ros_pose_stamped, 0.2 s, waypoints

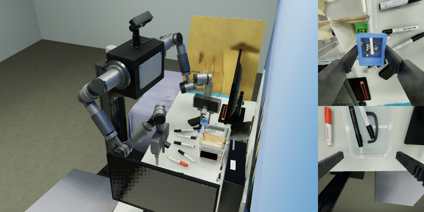R 381 -237 179, 1 0 -100, 21 -98 0, 91. L 437 202 155, 0 1 -100, -100 -10 0, 42. Base. Camera 980 -1209 1285, -44 70 -56, 85 53 0
right_pose: {position: {x: 0.3810, y: -0.2365, z: 0.1794}, orientation: {x: 0.994, y: 0.106, z: 0.003, w: 0.000}}
right_gripper: {position: 0.0913}
left_pose: {position: {x: 0.4375, y: 0.2017, z: 0.1547}, orientation: {x: -0.741, y: 0.671, z: 0.003, w: 0.005}}
left_gripper: {position: 0.0422}
base: {forward: 0.0000, left: 0.0000, turn_left: 0.000}

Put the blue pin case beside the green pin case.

right_pose: {position: {x: 0.3821, y: -0.2360, z: 0.1791}, orientation: {x: 0.995, y: 0.105, z: 0.003, w: 0.000}}
right_gripper: {position: 0.0920}
left_pose: {position: {x: 0.4648, y: 0.1947, z: 0.1522}, orientation: {x: -0.773, y: 0.635, z: 0.002, w: 0.003}}
left_gripper: {position: 0.0000}
